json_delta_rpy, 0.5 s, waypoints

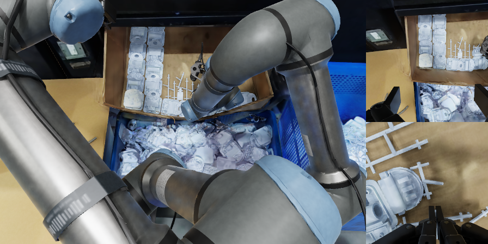R 655 -45 -34, 48 0 -88, 83 -32 46, 3. L 374 281 485, 52 3 -86, 1 -100 -3, 88. Camera -146 22 856, 55 5 -83, 5 -100 -3

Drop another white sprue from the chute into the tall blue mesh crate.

{"right": {"position": {"x": -17.5, "y": 0.5, "z": 40.1}, "rotation": {"roll": 0.0, "pitch": -0.1, "yaw": 0.0}, "grip": 0.00}, "left": {"position": {"x": 0.0, "y": 0.0, "z": 0.1}}}
